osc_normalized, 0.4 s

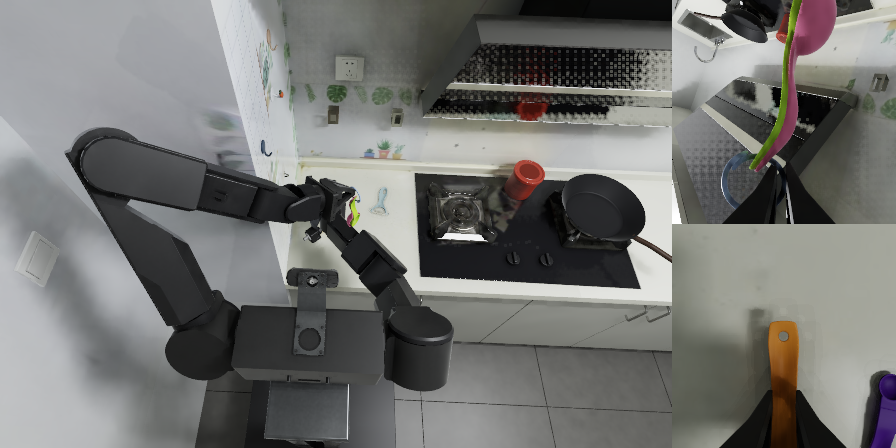R 586 -5 36, 44 1 -90, -1 -100 -1, 15. L 336 -60 531, 50 -77 -39, 70 63 -34, 6. Camera -185 -45 1271, 51 1 -86, 5 -100 1

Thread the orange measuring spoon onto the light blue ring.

[0.138, -0.242, 0.397, -0.011, -0.225, 0.270, 0.82, 0.000, 0.000, 0.000, 0.000, 0.000, 0.000, 1.00]
